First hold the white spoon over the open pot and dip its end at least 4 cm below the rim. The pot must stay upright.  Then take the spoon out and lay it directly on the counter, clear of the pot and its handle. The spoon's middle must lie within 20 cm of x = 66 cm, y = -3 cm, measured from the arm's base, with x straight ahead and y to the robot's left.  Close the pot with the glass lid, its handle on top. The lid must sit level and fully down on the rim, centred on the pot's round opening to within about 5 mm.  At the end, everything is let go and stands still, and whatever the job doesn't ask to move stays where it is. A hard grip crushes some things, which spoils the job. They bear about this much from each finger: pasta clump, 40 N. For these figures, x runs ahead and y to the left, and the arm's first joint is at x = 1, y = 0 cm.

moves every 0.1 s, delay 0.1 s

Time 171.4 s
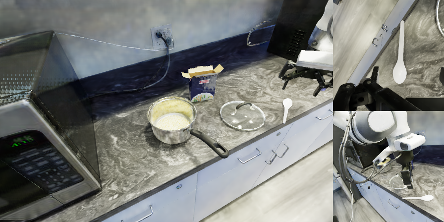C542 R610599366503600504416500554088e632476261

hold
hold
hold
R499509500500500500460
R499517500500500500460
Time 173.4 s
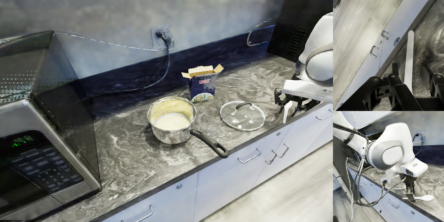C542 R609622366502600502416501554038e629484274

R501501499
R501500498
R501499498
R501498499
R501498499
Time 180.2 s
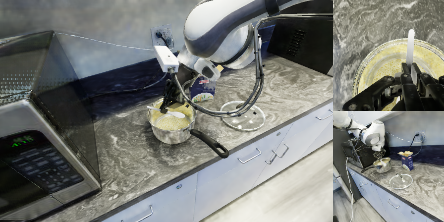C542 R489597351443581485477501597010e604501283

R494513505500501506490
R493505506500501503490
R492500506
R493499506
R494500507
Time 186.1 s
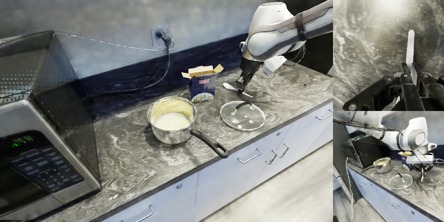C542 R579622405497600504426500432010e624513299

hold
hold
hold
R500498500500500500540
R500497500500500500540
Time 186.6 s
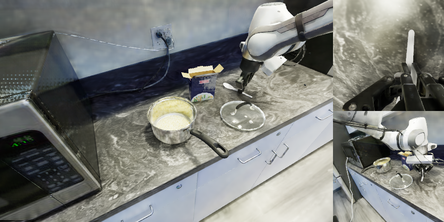C542 R579622405497600504426500433010e624512299

R500487499500500500540
R500476499500500500530
R498460489500493501520
R496446478499487502511
R492446457499474505500
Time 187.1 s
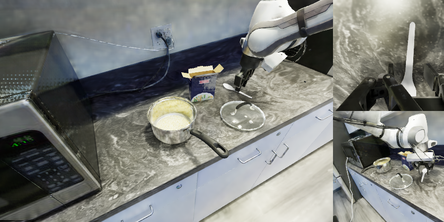C542 R577615407496600507427502431050e625509297

R490451439499465507500
R490460426499459509500
R491466421500456510500
R491471420501455510500
R491473420502454510500
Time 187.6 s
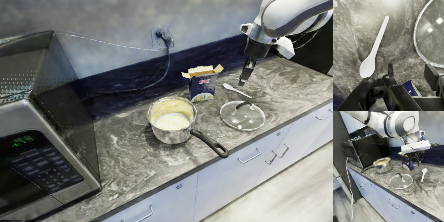C542 R570599390483599503467497406050e631495287

R491474421503454510500
R491474423504454510500
R497481442503467507500
R503489460502481503500
R506495475501490501500
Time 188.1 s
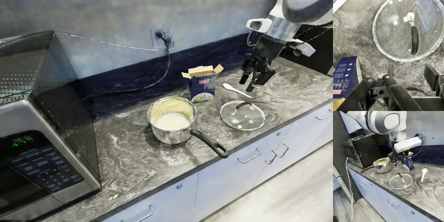C542 R565592371474596496512500401050e636485276

R504498482500494501500
R503498485500496502500
R502497487500496502500
R503496490501497502500
R502496493
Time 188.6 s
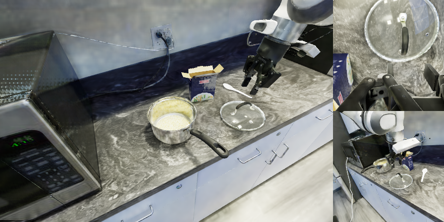C542 R566592367473596495517499401050e636483273

R501497496
R499498498
R499500500
R498501502
R499501502
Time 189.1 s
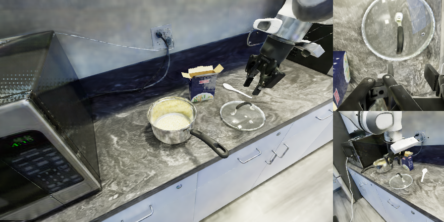C542 R567591365473596496518501402050e636482271

R499501502
R499501502
R499501502
R499501502
R499501502
R499501502
R499509503499497500500
R499518504499493500500
R499530505499491500500
R500539508500490499500
R501541508500492499500
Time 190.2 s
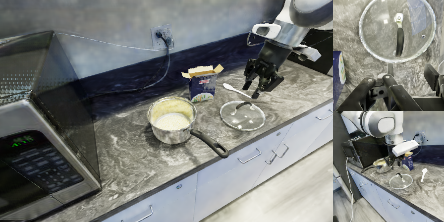C542 R567598365472596493525500403050e637484275

R500539508501495499500
R499532507501497498500
R499526506501498498500
R499517505501498497500
R499509505501498497500
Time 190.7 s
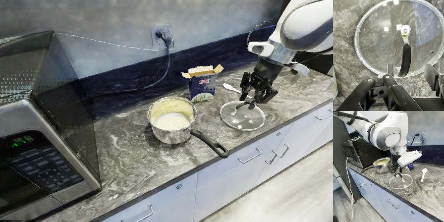C542 R567609366471595491527499404050e638489281

R500504506502498497500
R500501506502499497500
R501502506502499497460
R501503505501499497460
R500504504501499498460
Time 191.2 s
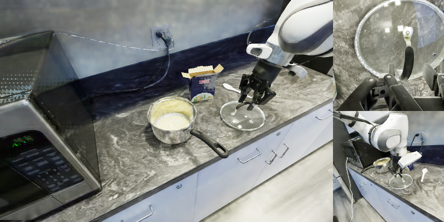C542 R567609366472596492528500404037e638489282

R500504502500500499463
R500504502500500499473
R501503502500501499483
R501503501500500499486
R501503501500500499486
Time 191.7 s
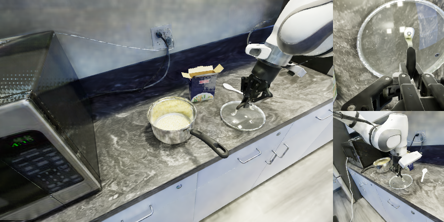C542 R566609367473596492529501404014e637490282

R501503501500500499486
R501503501
R501503501
R501503500
R501503500
R501503499
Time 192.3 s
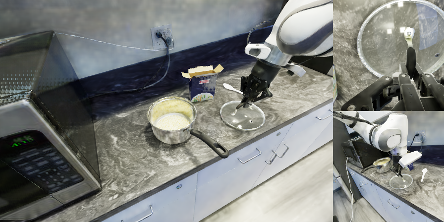C542 R566609367473596493529501404014e637490282

R501503499
R501503499
R501503499
R500492498
R500481498
R497462497
R493443496499501499490
R478427493499502499490
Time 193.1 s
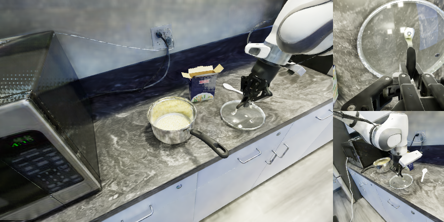C542 R566607368474596492529500404014e636489281

R464417487499503499490
R448419480498504498490
R437425476497505498490
R429436475496505498490
R426444477496505498490
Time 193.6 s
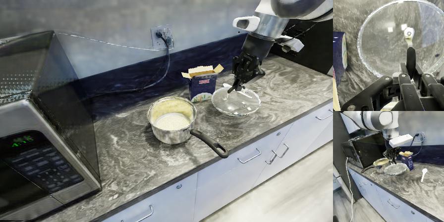C542 R546583363478597492523497403014e629486277

R424455481496505497490
R422464485496505497490
R419475489496506497490
R417483491495506498490
R416487493495506498490
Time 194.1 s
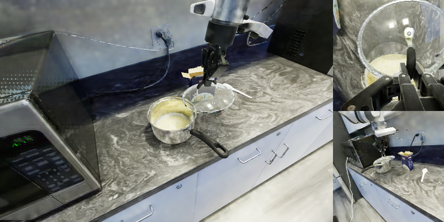C542 R520575357483598491517494402014e617492280

R415487494495506498490
R434496498495505499490
R453504501496504501490
R475501504497502502490
R491493506497501502490
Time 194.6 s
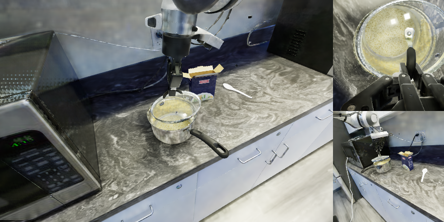C542 R497582354486598488511490401014e601507286

R498482505
R499476502
R498474499
R498476497
R498480496
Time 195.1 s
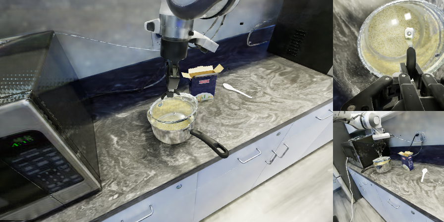C542 R496581356486598488510489401014e599510287

R499487495
R500493495
R501497496
R501499497
R502500498
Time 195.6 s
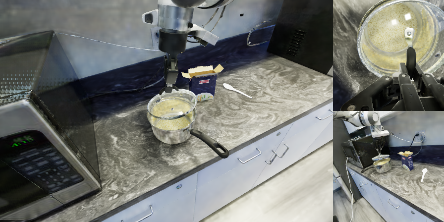C542 R496577355484598487510488401014e598510287

R502500499
R503500500
R503500500
R502501499
R501501498
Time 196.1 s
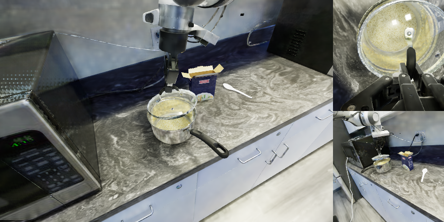C542 R496577355484598486511488401014e599510287

R501501498
hold
hold
hold
hold
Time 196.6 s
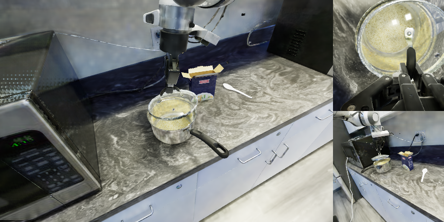C542 R496577355485598486511488401014e599509287

R498500501
R498500501
R498500501
R498504501
R498507501
R498512501
R498516501
R498518501
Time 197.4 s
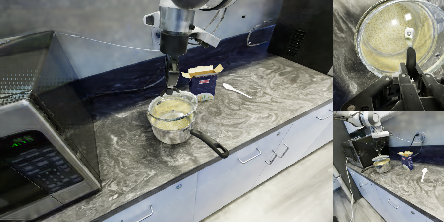C542 R496579354484598486511488401014e599509287

R498518502
R498517503
R497516504
R495513506502501501490
R492511508
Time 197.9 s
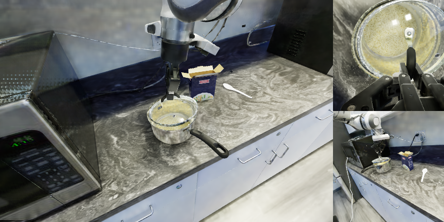C542 R496584354484598486511488401014e600509288

R492510509503500503490
R493510509504500504490
R496511507506500505490
R500511503507500506490
R503509499508500507490
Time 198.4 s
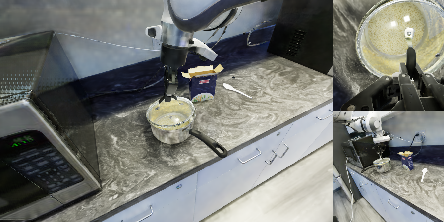C542 R494587356479597490511492401014e602508288

R505507496508500507490
R506507495506499504490
R506507495503499502490
R505506496
R503505497
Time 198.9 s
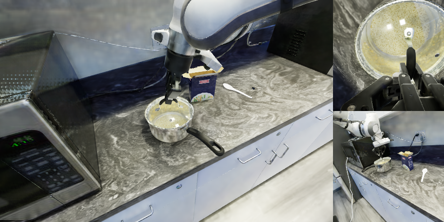C542 R495589356473596497510500401014e606503286

R502505497
R501505498
R501505498
R501505498
R501505498
R501505498
R501505498
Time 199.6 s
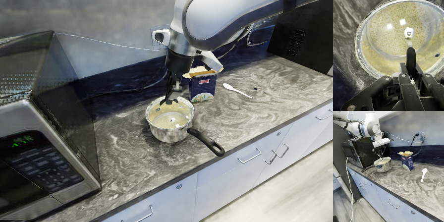C542 R495589356472596497511500401014e607502286

R501505499
R501505499
R501505499
R501505499
R502504498500500500540
R502503498500500500540
R503501498500500499540
R500493501501501500540
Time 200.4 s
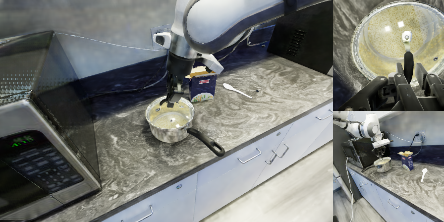C542 R496592354474596496512499401034e607502286

R499478502501501501540
R501466501501501501540
R504450498501501501534
R507439495501501501525
R510433493501501500515
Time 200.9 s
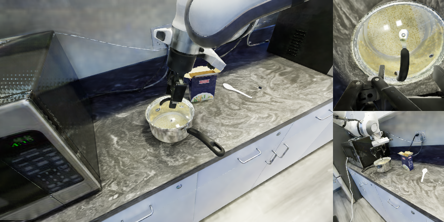C542 R497582353472596497512500401085e609498283

R511431491500501500506
R509449493
R506467496
R503483499
R500492500
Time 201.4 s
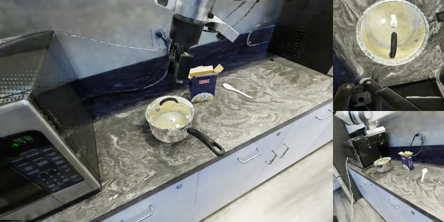C542 R500568351473596497511500401088e611492279

R499494501
R498494501
R498494501
R498494501
R498496502
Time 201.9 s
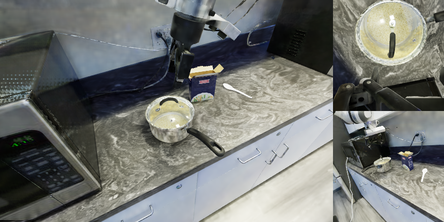C542 R500567351472596497511500401088e612492279

R498498501
R499499501
hold
hold
hold
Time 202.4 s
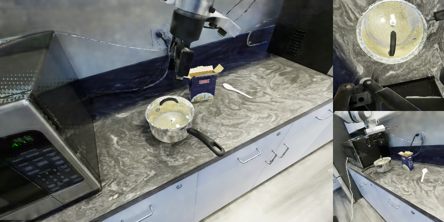C542 R500566351472596497511500401088e612492279

hold
R499501500
R499501500
hold
hold
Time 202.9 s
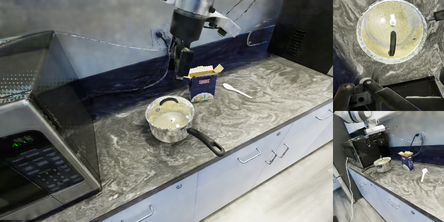C542 R500566351472596497511500401088e612492279

hold
hold
hold
hold
hold
